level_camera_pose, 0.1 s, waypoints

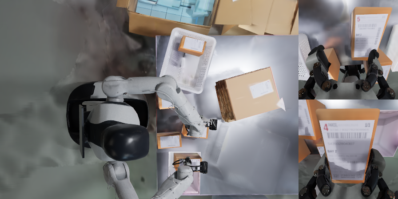R 254 1717 -470, 25 97 1, 0 1 -100, 90. L 325 1802 -221, 21 98 -2, -9 0 -100, 98. Camera 2000, 0 100 -3, 100 0 0
R563929132525597501500501400090 L581950195521598498491500400098

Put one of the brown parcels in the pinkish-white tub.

R563930128526597500499501400049 L582951188521598498490500401098
